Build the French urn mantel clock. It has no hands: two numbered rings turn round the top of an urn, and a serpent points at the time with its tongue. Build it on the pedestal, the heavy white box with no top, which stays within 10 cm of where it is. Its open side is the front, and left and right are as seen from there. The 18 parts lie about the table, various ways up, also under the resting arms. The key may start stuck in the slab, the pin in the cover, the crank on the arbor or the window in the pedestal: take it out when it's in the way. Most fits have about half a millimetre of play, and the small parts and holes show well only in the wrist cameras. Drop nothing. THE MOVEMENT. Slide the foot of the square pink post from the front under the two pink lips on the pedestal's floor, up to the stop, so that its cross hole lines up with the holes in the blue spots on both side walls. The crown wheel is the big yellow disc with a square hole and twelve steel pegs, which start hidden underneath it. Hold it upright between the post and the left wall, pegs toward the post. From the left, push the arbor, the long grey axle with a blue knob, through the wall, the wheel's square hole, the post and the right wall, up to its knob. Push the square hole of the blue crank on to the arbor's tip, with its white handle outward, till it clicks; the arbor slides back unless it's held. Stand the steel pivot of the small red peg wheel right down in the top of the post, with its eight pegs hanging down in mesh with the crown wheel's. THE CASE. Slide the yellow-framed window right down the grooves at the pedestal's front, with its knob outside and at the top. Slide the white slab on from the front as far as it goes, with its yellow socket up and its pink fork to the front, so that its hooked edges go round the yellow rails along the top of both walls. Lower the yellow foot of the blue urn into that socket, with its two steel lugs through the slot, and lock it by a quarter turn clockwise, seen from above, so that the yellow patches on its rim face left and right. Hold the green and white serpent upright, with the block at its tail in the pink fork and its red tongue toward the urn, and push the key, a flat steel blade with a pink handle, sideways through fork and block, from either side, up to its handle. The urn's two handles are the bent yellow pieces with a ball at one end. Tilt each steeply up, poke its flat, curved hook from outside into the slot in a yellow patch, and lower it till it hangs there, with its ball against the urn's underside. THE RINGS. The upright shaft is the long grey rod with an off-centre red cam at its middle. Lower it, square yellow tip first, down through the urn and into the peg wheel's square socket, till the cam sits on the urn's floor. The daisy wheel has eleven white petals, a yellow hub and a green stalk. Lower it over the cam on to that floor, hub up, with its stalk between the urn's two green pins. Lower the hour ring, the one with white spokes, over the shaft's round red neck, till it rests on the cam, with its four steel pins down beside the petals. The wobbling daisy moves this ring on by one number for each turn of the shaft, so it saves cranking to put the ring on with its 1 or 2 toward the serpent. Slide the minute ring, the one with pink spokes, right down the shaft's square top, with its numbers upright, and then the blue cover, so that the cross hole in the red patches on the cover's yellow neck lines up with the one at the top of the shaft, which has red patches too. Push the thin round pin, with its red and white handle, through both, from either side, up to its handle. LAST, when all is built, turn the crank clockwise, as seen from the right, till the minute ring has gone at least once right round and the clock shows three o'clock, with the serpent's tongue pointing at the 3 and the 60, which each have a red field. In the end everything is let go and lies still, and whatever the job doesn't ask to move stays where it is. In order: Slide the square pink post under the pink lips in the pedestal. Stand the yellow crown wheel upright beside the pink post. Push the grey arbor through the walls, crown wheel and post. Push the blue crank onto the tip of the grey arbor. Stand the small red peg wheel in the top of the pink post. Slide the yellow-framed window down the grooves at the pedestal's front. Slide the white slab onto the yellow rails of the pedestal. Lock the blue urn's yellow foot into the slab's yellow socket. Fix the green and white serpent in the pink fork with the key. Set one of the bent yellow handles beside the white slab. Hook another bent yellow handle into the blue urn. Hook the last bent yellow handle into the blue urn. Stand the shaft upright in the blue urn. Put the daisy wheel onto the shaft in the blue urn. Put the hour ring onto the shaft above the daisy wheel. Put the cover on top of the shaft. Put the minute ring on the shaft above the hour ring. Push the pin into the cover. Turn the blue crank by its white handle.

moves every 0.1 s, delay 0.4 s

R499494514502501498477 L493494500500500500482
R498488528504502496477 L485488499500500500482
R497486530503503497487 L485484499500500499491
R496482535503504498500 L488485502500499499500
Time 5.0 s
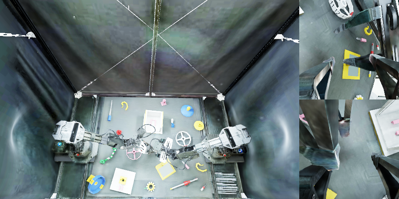C563 R519790308450578537535480591062 L517780306585553505548429448063

R497479537503504498500 L490487506501498499500
R497475540503504498500 L490488508501497499500
R497478530502503500500 L493491506
R499477529501503500500 L492493511501496499500
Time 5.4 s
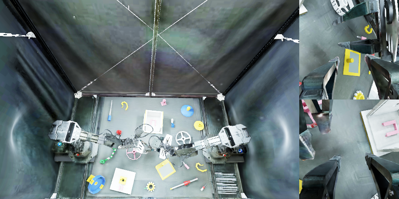C563 R519789315455580540533473590040 L513778306584554505548430448046

R501476532502502498500 L489495518502494499500
R502472539502503497500 L487495523503493499500
R501477530501503499500 L491496519502494499500
R503477529501503499500 L488499525503492501500
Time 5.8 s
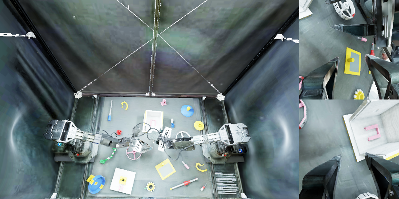C563 R519786326460580545534468588040 L510776308584554507549430448046

R504476531501501498500 L483503532505490502500
R507473539501501497500 L480504537505487503500
R505478531 L486501528504490501500
R505480529499502498500 L484504527503490502500
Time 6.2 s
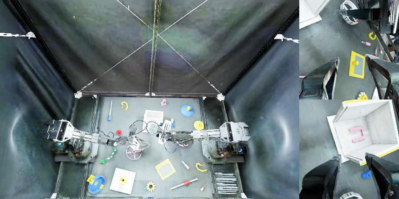C563 R521781337466581547532463587040 L506776312583554514552431449046

R505481529499500496500 L480507531504490504500
R508481537499500495500 L475509537505488505500
R506487528499501497500 L482506527504491504500
R505491527499500497500 L481507524504491505500
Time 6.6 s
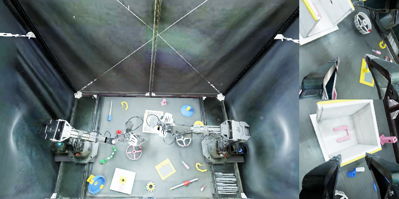C563 R524776347472583548528460587040 L500777322579555527561436452046

R505493527498498495500 L477509526504490506500
R507494532497498493500 L471512532505488507500
R505493526498500496500 L479508524504491505500
R504496525497499496500 L478508521503492506500
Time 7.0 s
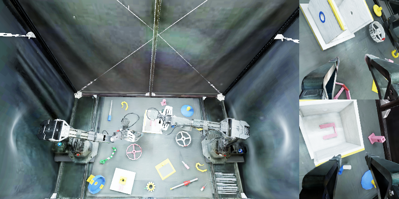C563 R526773356477586547524459588040 L493780331573558537568441456046

R503499527495496495500 L474510523504491507500
R506501532494496493500 L468512527504489508500
R508504536494496493500 L464513527504488510500
R506507533493494494500 L463513524504489511500
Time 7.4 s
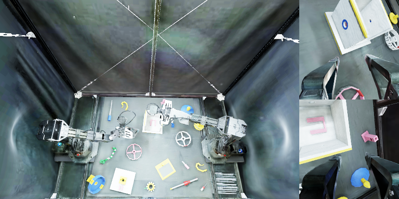C563 R529772365484588544516459590040 L485784339564561547577449462046

R504508531492494494500 L463513523503489511500
R504511530492494495500 L461513520502489511500
R505513530491493495500 L460513519502489511500
R505514530491493496500 L460512516502490511500
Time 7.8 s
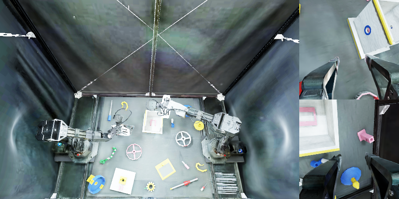C563 R531776374491593535502465594040 L474788347550565558586459470046

R506514529491493497500 L459512514501490512500
R507514528491492499500 L459511512501490513500
R507513526491493499500 L461511510501491512500
R505506519494496500500 L472508507500493508500
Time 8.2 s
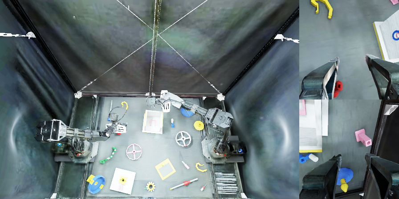C563 R533782383498597524488476596040 L461793353534569564594472481046

R503503516495497502500 L477506505500494507500
R502502514496496502500 L479505504500495507500
R504502514496497502500 L478506503499496507500
R504501514497498502500 L481505503499496506500
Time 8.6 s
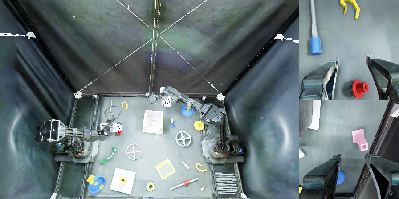C563 R536789391501599514477487596040 L449796356519571568598484490046

R502499512498498503500 L484504503500497505500
R501498510498498502500 L487503503500497504500
R500496509498499503500 L487504502500497504500
R501496509498499502500 L488503502500497503500
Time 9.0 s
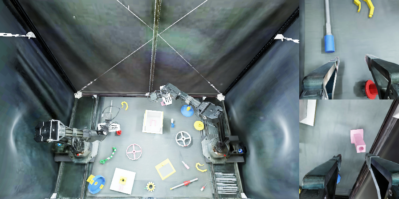C563 R538793395501600507471494595040 L442798357509573568600492496046

R502496510 L488503502500498504500
R502496510499500502500 L489503503499498504500
R500494507 L492502503500498502500
R500492506 L495501502
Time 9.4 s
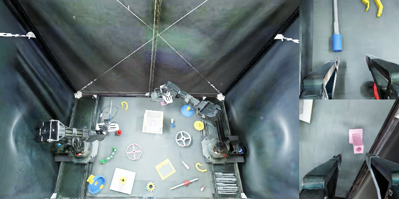C563 R538795397501600503467498594040 L438799357504573568600495499046

R499492504 L497501502
R499491505501501503500 L498501502
R499491505501501503500 L498501501
R499492504501501503500 L497501501
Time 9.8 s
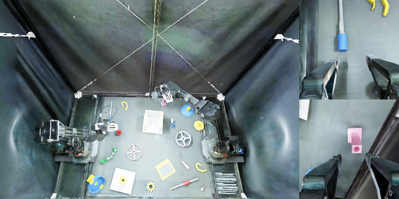C563 R539796398502600501466500594040 L436800357501574567600498500046

R500493504 L498501501
R499492503
R499493502
R498493501
R499494501
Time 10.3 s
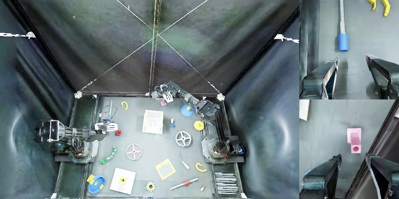C563 R539796399501600501466500594040 L435800357501574568600498501046

R500496500
hold
hold
hold
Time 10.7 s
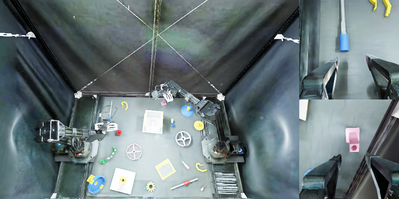C563 R539795399499600501467499594040 L435800358500574568600499501046

hold
R498512500
R497521499
R497525499
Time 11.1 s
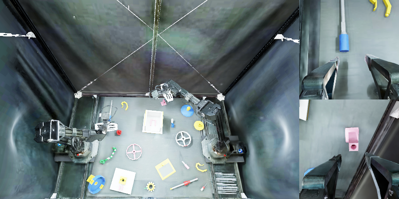C563 R539794399499600502467498594040 L435800358500574568600499501046

R498529496
R499529495498500498500
R500528495498500497500
R500524495498500498500
R501523494497500497500
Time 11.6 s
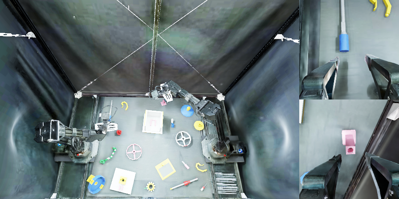C563 R538797401497600504467495594040 L435800358500574568600499501046

R500522493497500497500
R501521494498500498500
R500520495
R501520494498500498500
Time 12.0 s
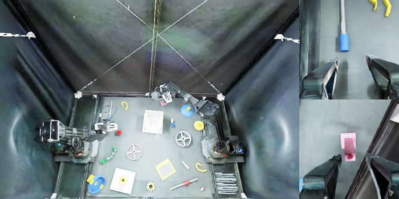C563 R537801401497600504467495594040 L435800358500574568600499501046

R501517494497500497500
R501515493497500497500
R500513494498500498486
R499512494498500498486
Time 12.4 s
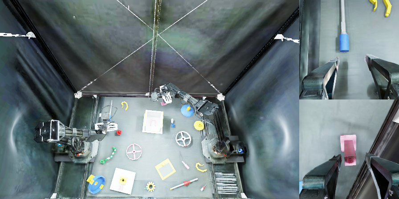C563 R537804401497600504467495594040 L435800358500574568600499501046

R500512495498500498492
R500511494
R500509495
R500506496
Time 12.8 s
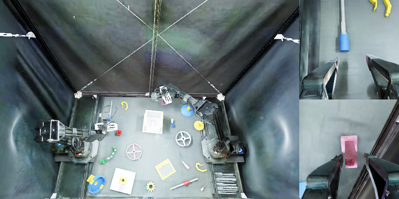C563 R537805401497600504467496594031 L435800358500574568600499501046

R500504498499500499480
R502503500500500499480
R501500500500500500490
R501500500500500500490
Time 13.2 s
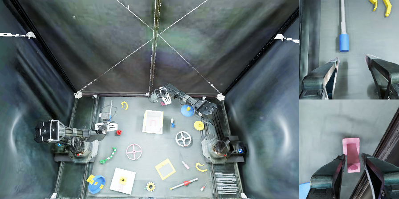C563 R537807400498600502467497594027 L435800358500574568600499501046

R500500500500500500490
hold
hold
hold
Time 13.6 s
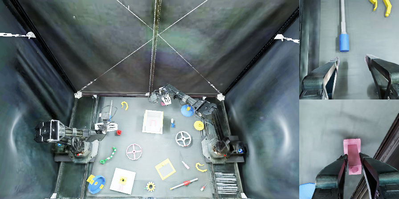C563 R537808400499600502467498594018 L435800358500574568600499501046

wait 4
R499483499500503501490
R497467497501506501490
R492457492502512503490
R485447492505517506490
R483451489505519507490
R483455488505519507490
R484459487505520507490
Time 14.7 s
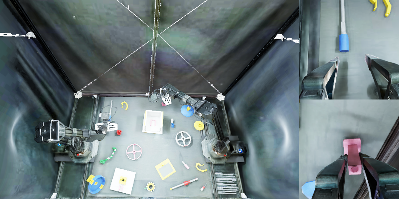C563 R538806398501600500473500596018 L435800358500574568600499501046

R485462487504520507490
R487465486504520507490
R488467485503520507490
R488468485503519508490
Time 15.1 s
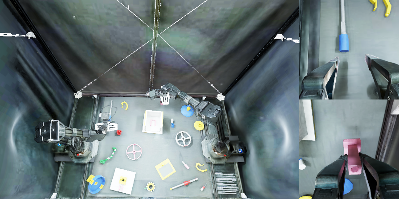C563 R534793394497600504498496600018 L435800358500574568600499501046

R488469484503519508490
R489469485502520508490
R489469484502519509490
R489469484502519509490
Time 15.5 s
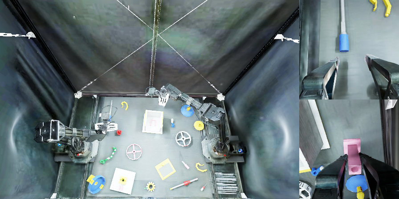C563 R530785388493599507525494597018 L435800358500574568600499501046

R490470484501519509490
R490471483500519509490
R490471483500519509490
R490474482500520509490
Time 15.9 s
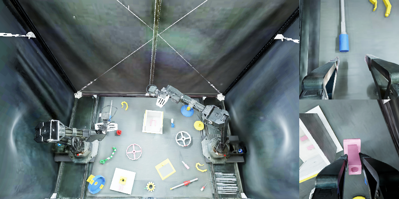C563 R527778383489599510549497587018 L435800358500574568600499501046

R490476481499520509490
R490480480498519508490
R490484480497519507490
R489490478497519506490
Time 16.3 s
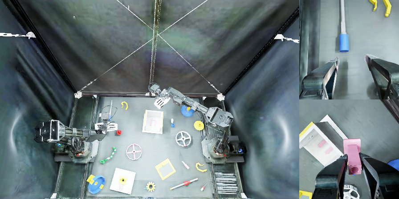C563 R524772377484598512570503571018 L435800358500574568600499501046

R488494477496519505490
R488503475495518504490
R487510474494518502490
R488518475495516500490
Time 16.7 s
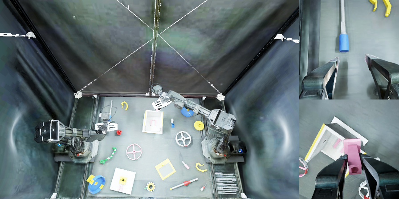C563 R521769370481597512586511550018 L435800358500574568600499501046

R489525477495513497490
R490529480495511496490
R493530481495510495490
R494532481496509494490
